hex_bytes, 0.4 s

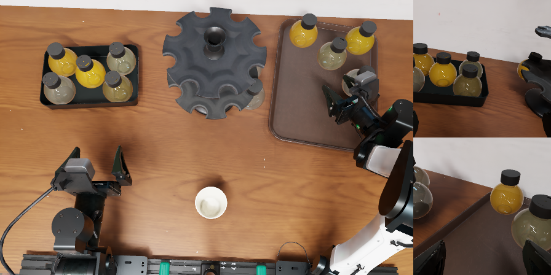R 340 775 413, -43 19 88, 90 -1 44, 60. L -220 712 213, 3 8 100, 99 -16 -1, 93. Camera 905, 2 94 33, 100 -2 0

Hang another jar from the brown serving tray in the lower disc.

7C8A1475F63F7B88655D280080080080080080001C
